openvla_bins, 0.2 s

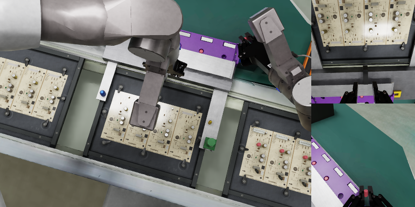R 202 -147 811, -29 -57 77, 86 -51 -5, 7. L 22 -73 801, 5 14 99, -96 -26 9, 28. Camera 854, -2 -22 -98

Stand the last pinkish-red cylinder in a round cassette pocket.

120 131 127 151 115 142 0 128 128 128 128 128 128 106
